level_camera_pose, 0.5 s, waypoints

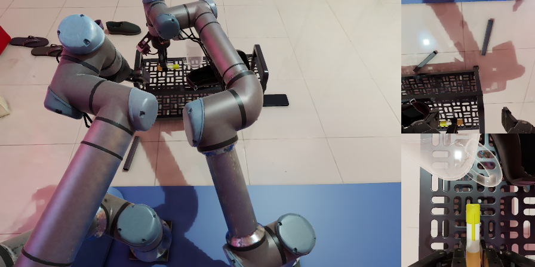R -159 731 854, 0 100 0, 7 0 -100, 21. L -224 550 566, 3 88 48, -100 1 4, 87. Camera 985, 0 83 56, 100 0 0
R460683463500600500507500400021 L444637391503588548400501504087

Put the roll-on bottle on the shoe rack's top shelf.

R460683463501600500507500400006 L444637391503588548400501504088
